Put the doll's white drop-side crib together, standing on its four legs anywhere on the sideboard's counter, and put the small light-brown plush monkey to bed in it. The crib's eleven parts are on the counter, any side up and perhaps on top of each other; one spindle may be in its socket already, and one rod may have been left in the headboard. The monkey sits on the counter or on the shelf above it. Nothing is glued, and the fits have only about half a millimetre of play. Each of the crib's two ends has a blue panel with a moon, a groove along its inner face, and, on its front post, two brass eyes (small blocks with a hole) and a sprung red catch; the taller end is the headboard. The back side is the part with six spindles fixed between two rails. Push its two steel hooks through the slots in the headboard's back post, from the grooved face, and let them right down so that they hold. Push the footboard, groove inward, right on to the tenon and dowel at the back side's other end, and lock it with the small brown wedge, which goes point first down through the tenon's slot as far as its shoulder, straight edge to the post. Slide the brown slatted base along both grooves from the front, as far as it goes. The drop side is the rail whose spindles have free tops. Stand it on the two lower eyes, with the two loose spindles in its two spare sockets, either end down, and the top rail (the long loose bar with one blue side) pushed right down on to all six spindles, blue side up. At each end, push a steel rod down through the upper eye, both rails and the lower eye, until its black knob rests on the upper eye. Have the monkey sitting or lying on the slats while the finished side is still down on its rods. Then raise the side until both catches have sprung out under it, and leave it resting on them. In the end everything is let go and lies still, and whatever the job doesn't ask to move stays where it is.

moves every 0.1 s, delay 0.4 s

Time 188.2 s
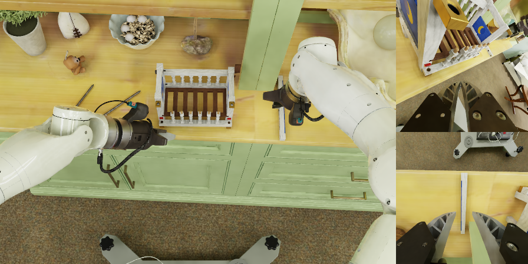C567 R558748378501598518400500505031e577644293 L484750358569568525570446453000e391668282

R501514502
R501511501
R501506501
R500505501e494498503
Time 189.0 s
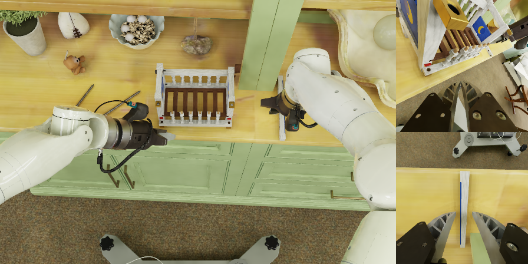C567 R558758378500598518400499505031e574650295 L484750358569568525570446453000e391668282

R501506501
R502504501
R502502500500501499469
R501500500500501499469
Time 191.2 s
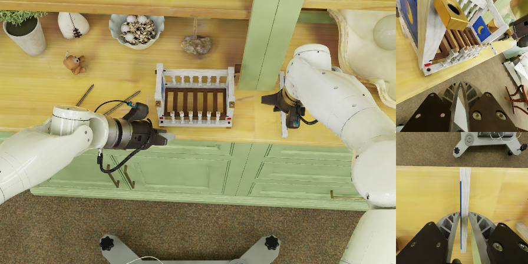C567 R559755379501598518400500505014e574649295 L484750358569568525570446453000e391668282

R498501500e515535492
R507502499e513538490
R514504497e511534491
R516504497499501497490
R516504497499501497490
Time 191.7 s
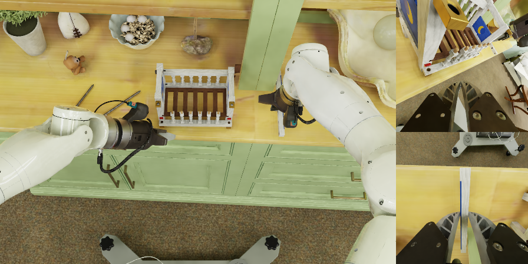C567 R555754380499598519400498504014e578656293 L484750358569568525570446453000e391668282

R516503498500501497490e506516494
R513502499e505514495
R504499500
R502498501
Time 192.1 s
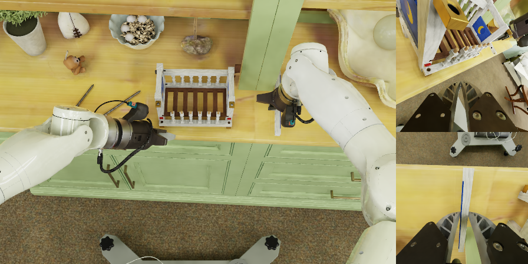C567 R555754379499598518400498504014e580662292 L484750358569568525570446453000e391668282

R503499500
R503500500
hold
hold
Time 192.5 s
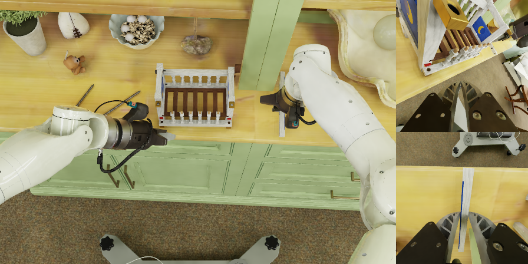C567 R558755379501598518400500505014e581664291 L484750358569568525570446453000e391668282

hold
hold
R507495493
R513489486
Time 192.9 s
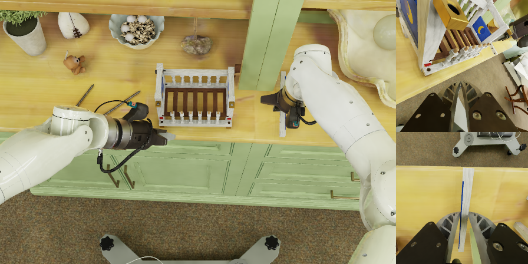C567 R558755379501598518400500505014e581665291 L484750358569568525570446453000e391668282

R514480479
R510475475
R498475475e521476482
R488476477e514476487
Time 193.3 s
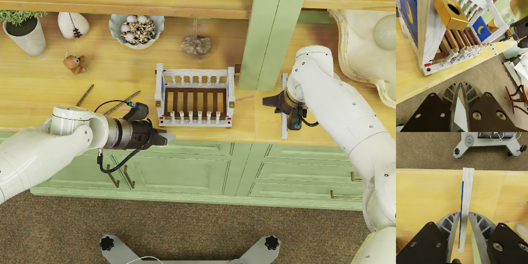C567 R561754376501598518400500505014e585663288 L484750358569568525570446453000e391668282

R485480483503495499490
R486486489506492499490
R484489491510487498490
R481488492514483498490
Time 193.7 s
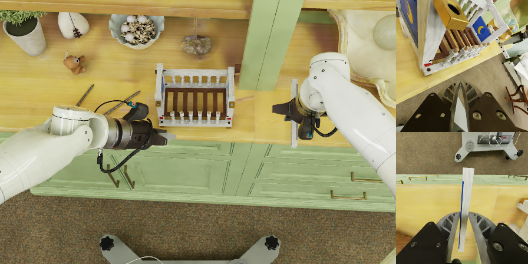C567 R561744366501598518400500506014e594658281 L484750358569568525570446453000e391668282

R478489492516480497490
R476491490517480495490e515498477
R473492490517480494490e512497481
R473492491517480493490
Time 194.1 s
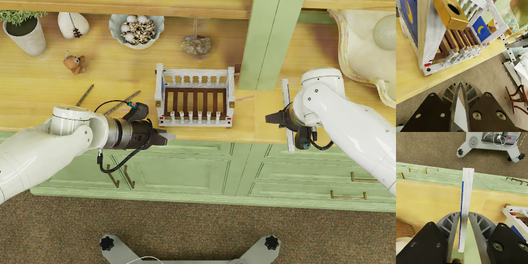C567 R556739362500595532401504488014e600655274 L484750358569568525570446453000e391668282

R474493493516481492490
R473495492516482491490
R475497493514485491490
R477499493512488492490
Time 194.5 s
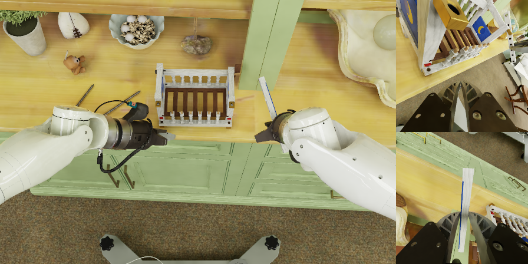C567 R547734361496583555409520464014e605656266 L484750358569568525570446453000e391668282

R480499496511490493490
R481501496509490493490
R481501498510490492490
R479500498512490491490
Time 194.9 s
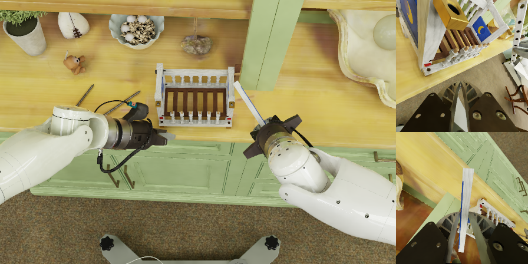C567 R538732360493570571422541452014e606658264 L484750358569568525570446453000e391668282

R474501498515489488490
R471502499517488486490
R469504499517489485490
R472505502518490483490
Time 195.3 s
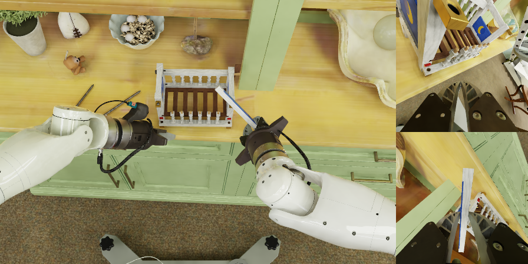C567 R531730360491558581435559451014e603660267 L484750358569568525570446453000e391668282

R472507504518491482490
R474509505518493482490
R475509507517494483490
R477510508517495483490
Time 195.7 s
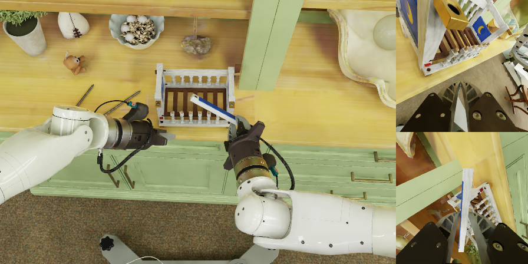C567 R519729361488536593459583463014e596665277 L484750358569568525570446453000e391668282

R482509509514497486490
R485510508511498489490
R489506507509498491490
R490506506508499492490
